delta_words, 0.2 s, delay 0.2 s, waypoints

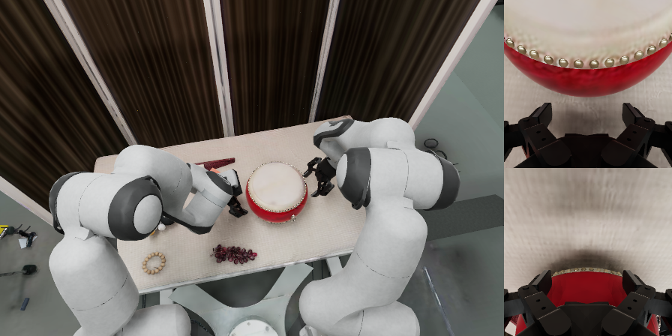R 200 1053 610, -51 85 -13, 25 0 -97, 85. L -63 1054 540, 50 85 13, 26 0 -97, 85. Camera 1106, -2 83 55, 100 2 0

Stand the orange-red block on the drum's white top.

R near 1 tipnear 1 tipright 1 close 1 L left 1 up 1 away 1 tipaway 0 close 9
